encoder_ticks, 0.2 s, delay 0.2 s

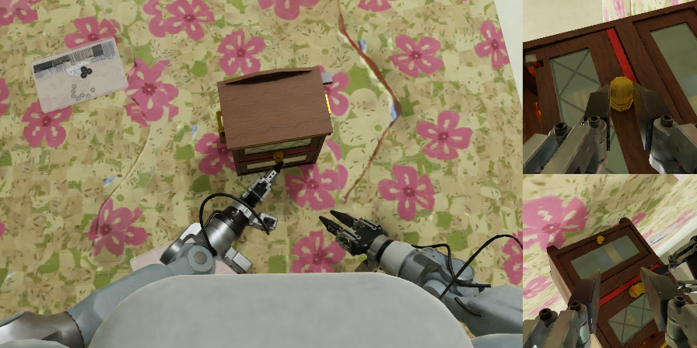R joints -69 29 -32 93 -112 -20 12, 279 -146 134, 58 66 -48, -43 75 51, 36. L joints 60 -59 34 -80 73 19 -20, 389 -38 156, 76 -61 -23, -5 30 -95, 18. Camera 97 6 1200, 26 0 -97, -2 -100 0
1265,2383,1683,3109,777,1821,2179,36,2735,1376,2433,1134,2877,2269,1819,18

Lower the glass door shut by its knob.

1265,2383,1683,3109,777,1821,2179,36,2735,1374,2435,1139,2878,2274,1818,32
